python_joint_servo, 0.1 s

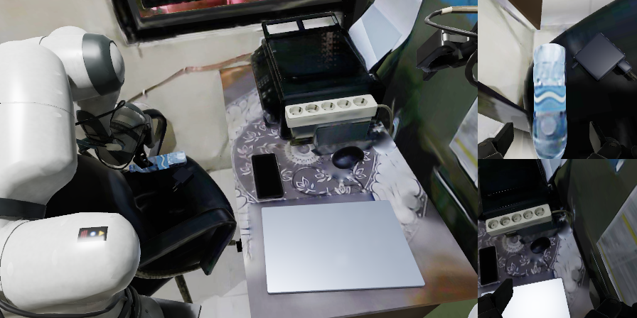R joints 8 -64 5 -162 -1 127 13, 351 -236 407, 50 1 -87, -1 -100 -2, 89. L joints 18 61 2 -95 -62 164 149, 615 551 -145, 32 -12 -94, -90 -34 -26, 89. Camera -101 -4 712, 64 18 -75, 17 -98 -9
right.servo_j([0.145, -1.109, 0.086, -2.819, -0.013, 2.224, 0.220])
right.gripper.move(0.089)
left.servo_j([0.321, 1.070, 0.043, -1.665, -1.088, 2.858, 2.605])
left.gripper.move(0.089)

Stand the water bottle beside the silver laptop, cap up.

left.servo_j([0.314, 1.137, 0.043, -1.587, -1.083, 2.867, 2.577])
